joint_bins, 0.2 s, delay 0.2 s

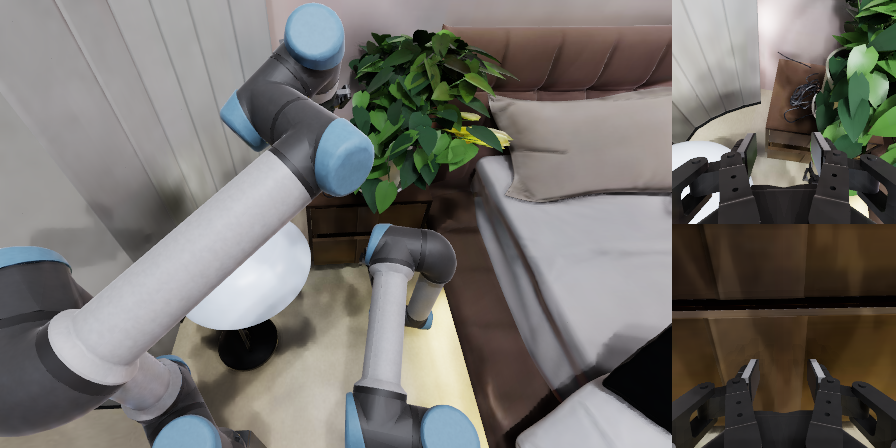R joints -192 -13 101 -249 -78 -4, 712 -216 130, 95 0 -32, 0 -100 0, 42. L joints -233 -93 72 -98 -56 -55, 538 -8 843, 69 3 -72, 15 -98 11, 46. Camera -105 -23 1187, 68 -3 -73, -4 -100 0

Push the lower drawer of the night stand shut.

128 128 129 127 128 128 126 128 128 128 128 128 128 139
